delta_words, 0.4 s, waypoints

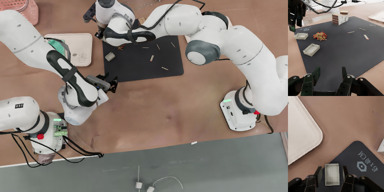R -251 984 633, -26 95 17, 54 0 84, 48. L -191 990 365, 37 50 78, 90 0 -43, 50. Camera 1040, -1 97 25, 100 1 0

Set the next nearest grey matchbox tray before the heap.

R down 34 near 4 ccw 1 close 1 L close 1
